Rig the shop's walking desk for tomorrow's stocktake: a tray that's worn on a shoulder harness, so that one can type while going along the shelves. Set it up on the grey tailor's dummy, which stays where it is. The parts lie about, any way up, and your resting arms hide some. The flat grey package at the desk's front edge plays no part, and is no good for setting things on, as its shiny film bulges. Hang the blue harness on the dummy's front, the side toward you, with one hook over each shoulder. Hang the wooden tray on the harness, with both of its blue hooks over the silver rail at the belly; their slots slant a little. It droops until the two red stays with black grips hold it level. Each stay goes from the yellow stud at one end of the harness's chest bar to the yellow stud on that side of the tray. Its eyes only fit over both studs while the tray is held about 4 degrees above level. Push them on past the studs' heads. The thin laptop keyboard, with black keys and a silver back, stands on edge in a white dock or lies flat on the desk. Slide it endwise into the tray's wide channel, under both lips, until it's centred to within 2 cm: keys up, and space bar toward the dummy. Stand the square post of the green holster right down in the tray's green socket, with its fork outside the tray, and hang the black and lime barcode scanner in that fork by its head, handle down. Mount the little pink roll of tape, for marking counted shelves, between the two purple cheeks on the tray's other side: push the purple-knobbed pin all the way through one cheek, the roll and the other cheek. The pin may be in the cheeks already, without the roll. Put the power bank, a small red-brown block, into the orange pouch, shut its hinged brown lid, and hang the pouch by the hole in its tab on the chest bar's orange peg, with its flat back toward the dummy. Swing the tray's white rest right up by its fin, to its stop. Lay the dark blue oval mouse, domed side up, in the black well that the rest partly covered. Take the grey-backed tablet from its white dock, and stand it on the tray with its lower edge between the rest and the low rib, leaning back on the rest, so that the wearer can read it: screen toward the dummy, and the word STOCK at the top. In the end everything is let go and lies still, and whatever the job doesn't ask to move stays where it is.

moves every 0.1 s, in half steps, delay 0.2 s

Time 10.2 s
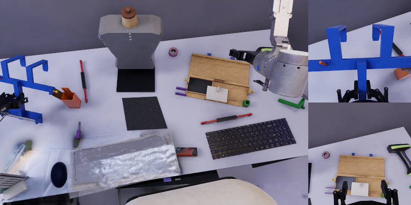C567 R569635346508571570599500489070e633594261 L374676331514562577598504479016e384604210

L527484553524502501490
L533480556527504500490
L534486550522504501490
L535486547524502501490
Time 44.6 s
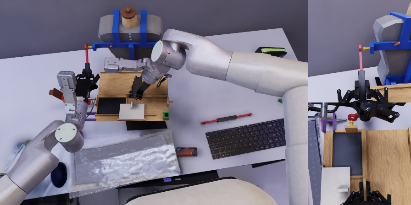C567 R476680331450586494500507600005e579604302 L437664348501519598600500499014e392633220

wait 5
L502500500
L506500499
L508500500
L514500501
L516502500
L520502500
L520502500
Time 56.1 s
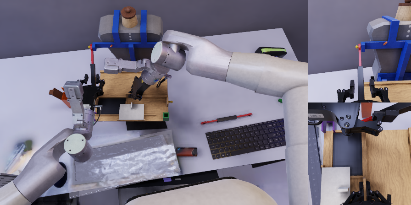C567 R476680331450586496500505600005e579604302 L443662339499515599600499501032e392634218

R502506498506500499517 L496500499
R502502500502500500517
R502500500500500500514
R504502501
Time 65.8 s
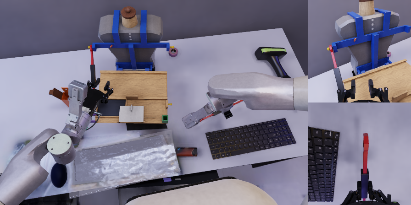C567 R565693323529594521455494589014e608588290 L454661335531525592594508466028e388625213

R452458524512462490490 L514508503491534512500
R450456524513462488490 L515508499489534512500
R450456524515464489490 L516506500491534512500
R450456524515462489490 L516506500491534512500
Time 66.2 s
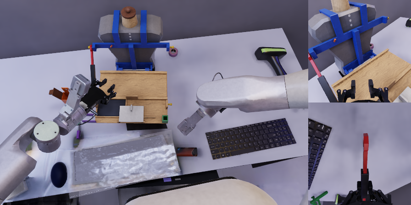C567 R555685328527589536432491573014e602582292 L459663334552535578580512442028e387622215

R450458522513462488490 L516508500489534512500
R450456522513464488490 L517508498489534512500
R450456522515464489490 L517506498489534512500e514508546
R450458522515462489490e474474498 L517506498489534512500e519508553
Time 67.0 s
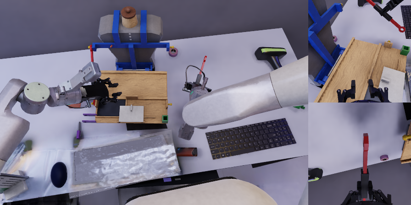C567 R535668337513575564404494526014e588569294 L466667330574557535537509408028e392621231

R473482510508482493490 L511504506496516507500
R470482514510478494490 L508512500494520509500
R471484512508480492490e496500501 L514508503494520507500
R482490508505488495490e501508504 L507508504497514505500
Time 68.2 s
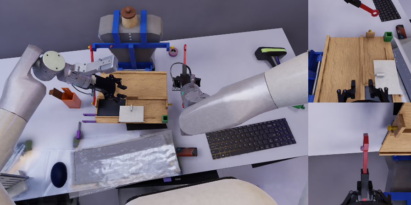C567 R525661341502567574400501501014e584566293 L471673330571570503502502400028e403616252

L502504500e503488507
Le501488504
hold
hold
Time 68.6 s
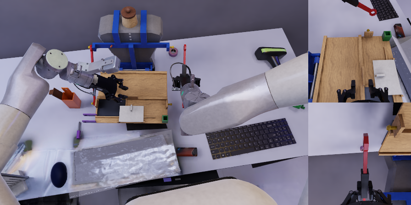C567 R525661341502567574400501501014e585567294 L471674330571571500500501400028e405615254

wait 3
L509512496
L514522493502500500500
L513522488
L510518492
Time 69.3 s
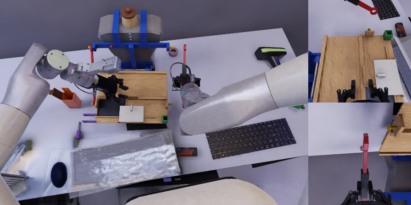C567 R525661341502567574400501501014e585567294 L472676330570571501500502400028e405615254

L509516498e501490504
L511516496e503488507
L502508498
L504506499
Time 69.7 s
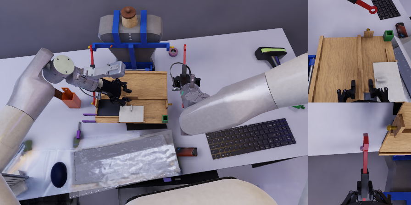C567 R525661341502567574400501501014e585567294 L475679329571571501500502400028e405615255

L510508500
L513512499
L509512498
L505508497500500500472e501492504
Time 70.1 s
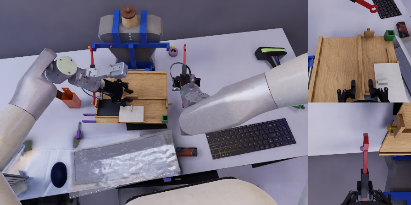C567 R525661341502567574400501501014e585567294 L476680329570571501500502400028e406615255

L500504498500500500472e500490502
L498500498500502502485
hold
hold
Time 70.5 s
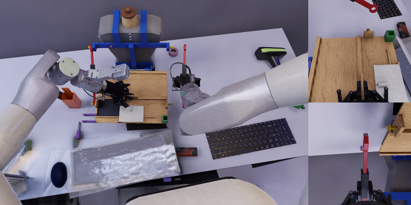C567 R525661341502567574400501501014e585567294 L477682329570571501500502400005e406614256

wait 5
R490508506 L500496502496500499496
R483516513498502500490 L500490502492500500496
R480518514 L499490504492498500496
R486512507 L500494502
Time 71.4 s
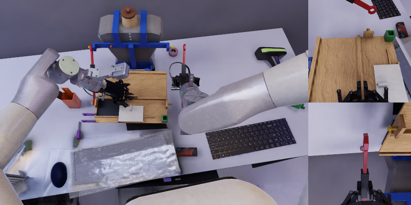C567 R524662342502567574400501502014e584568294 L477681329570571499499500400005e407614257

R491510504 L500496502496500499496
R489510504498500500490 L500494502494500499496e510482510
R489510506 L500494502494498501496e510480512
R489510506498502500490 L497496503
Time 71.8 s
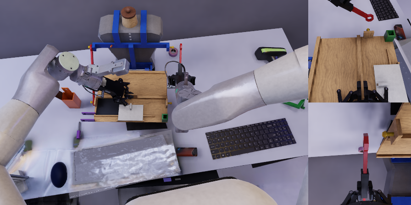C567 R521664344503568573400501502014e581569296 L477680329571571496499495400005e409613258

R489510506 L500494502496500501496
R489510506 L500494502
R494506501
R497504497
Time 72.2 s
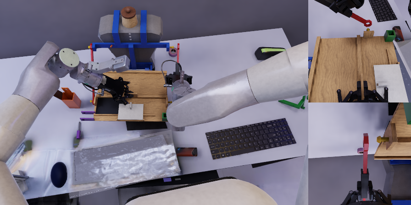C567 R519666346504568573400502503014e579571297 L477678329570571494500492400005e410610260

Le505490505
Le505490505
hold
hold
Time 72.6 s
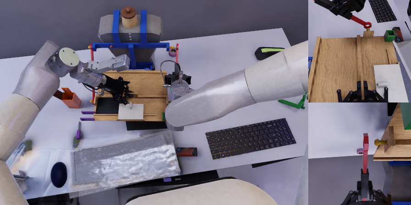C567 R519666346504569573400502503014e578571297 L477678329570571494500492400005e410609260

hold
R498500500
R496500501
R492500500
R488500499
R487500501
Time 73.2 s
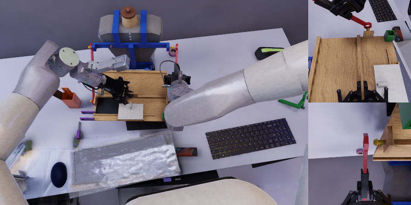C567 R518666346504569573400502503014e577571297 L477678329570571494500492400005e410609260

R487500501
R486500499
R486500499
R484500500
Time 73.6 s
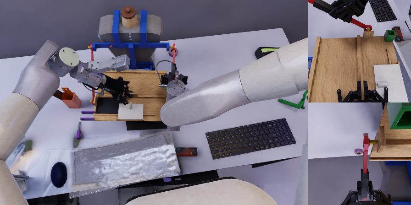C567 R516666346504569573400502504014e575572298 L477678329570571494500492400005e410609260

R485500501
R492500500
hold
hold
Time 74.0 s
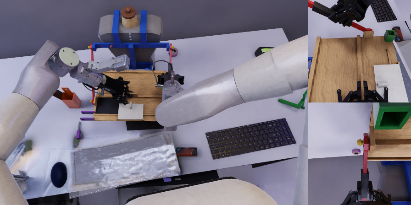C567 R513666346503569573400501503014e573572298 L477678329570571494500492400005e410609260

hold
R500500500500500500520
R500500500500500500520
R500500500500500500517
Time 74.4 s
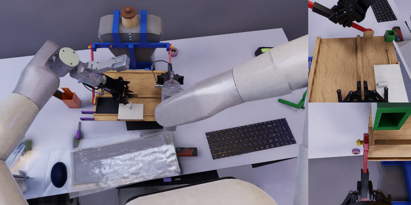C567 R512666346503569573400502503015e573572298 L477678329570571494500492400005e410609260

hold
hold
hold
hold
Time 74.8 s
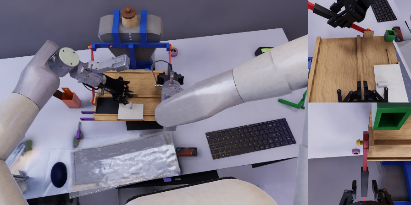C567 R512666346503569573400502503033e573572298 L477678329570571494500492400005e410609260

R499486485
R499472469
R496462462 L498504500502500498496
R498460465 L498510498506500499496
R498476479e488460481 L499514496510500500496
R497490493e481466484 L499514496510500500496e488490491
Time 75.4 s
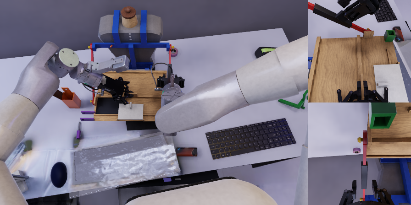C567 R512661340504569572400502504033e573569297 L477679329570571495500493400005e410609260

R502492502 L498508498506500501518e495488497
L498504498502502502518
L498502498498500502514
L499506494
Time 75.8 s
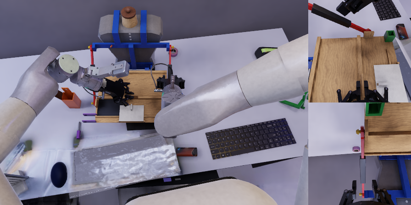C567 R512659338503569573400501503033e571564295 L477680330571571500500500400013e408608258

L501506494
L501506494
L502506492
L489492494
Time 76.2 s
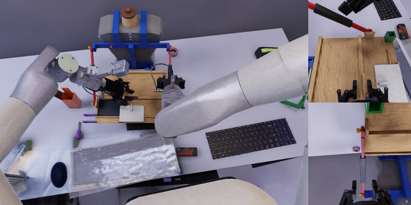C567 R512659338503569573400502503033e571564294 L477680330570571500501499400021e408608258

L479484493
L476482497
L486490497
Re489486494 L489492495
Re487486493 L487492495
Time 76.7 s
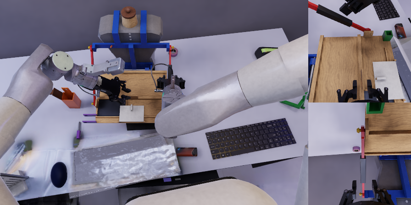C567 R512659338503569573400502503033e571564294 L474677330570571500500499400021e407606257

R498496502 L487492495
L489492495e500482500
L489492495e500480500
L486496497
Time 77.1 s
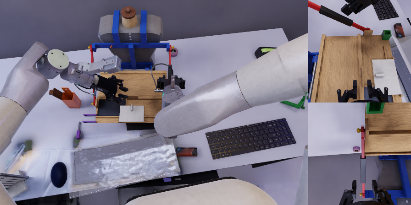C567 R512659338503569573400502503033e570562294 L472675330571571500501499400021e406605257

L491498494
L495502495
L497504493
L499504494
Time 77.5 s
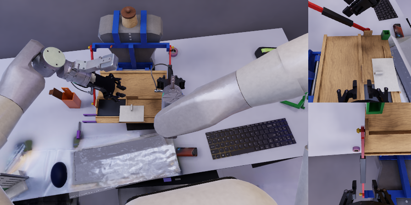C567 R512659338503569573400502503033e570562294 L470673330570571500501499400021e406603256

L499504494
L499506494
L499506494
L499506494
L499506494
L499506494
L499504494
L501504496
L500502498
hold
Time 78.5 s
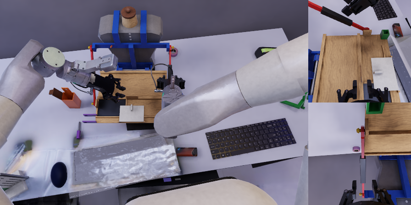C567 R512659338503569573400502503033e570562294 L470673329570571499500499400021e406603256

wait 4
L495500497503494497540
L490496498506488493540
L479490495508476490533
L474484496511468486514
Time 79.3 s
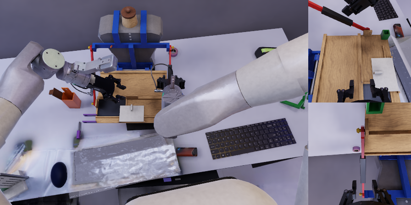C567 R512659338503569573400502503033e570562294 L469673329571570502503500400044e404603254

L467480491511466486505
L468480487511466486500
L471482483511466486500
L472484479511466486500
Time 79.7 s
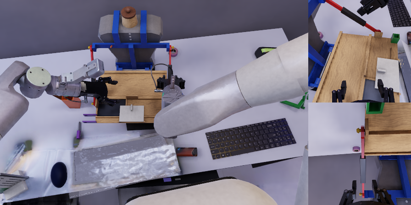C567 R512659338503569573400502503033e570562294 L464670329574563524526507404067e394603241

L474486478511466486500
L472490479509464486500
L467492481509464486500
L465492482509464486500
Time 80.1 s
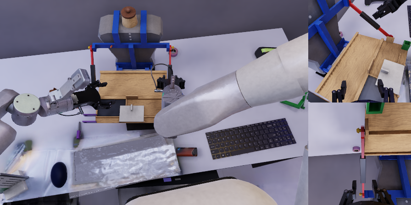C567 R512659338503569573400502503033e570562294 L458667326570553548551511415067e387605225

L454500488509464488500
L444508492506464489500
L436518494504466493500
L433522497503472495500
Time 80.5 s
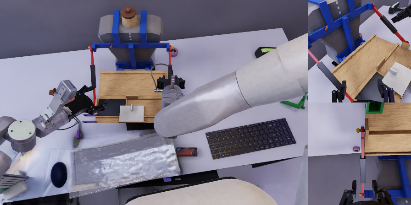C567 R512659338503569573400502503033e570562294 L449666325558542569573511432067e384606211

L435522498503474495500
L431522495503474497500
L431522489502476498500
L427522486502476498500
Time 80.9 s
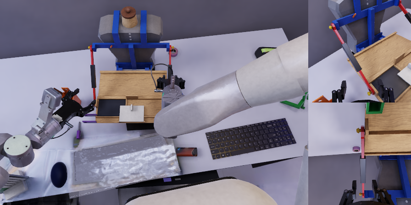C567 R512659338503569573400502503033e570562294 L436670325544538581586510449067e384607205

L449516489500484498500
L450522487500482498500
L439526487504476499500
L433536479502474498500
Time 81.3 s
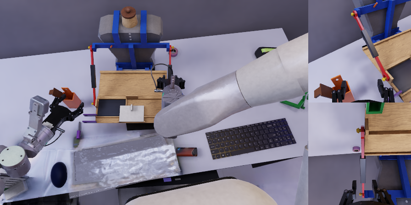C567 R512659338503569573400502503033e570562294 L424674323532536587592509462067e384607201

L462524486500484498500
L476538497501482496500
L479552504506474493500
L490556500503480495500e502536529
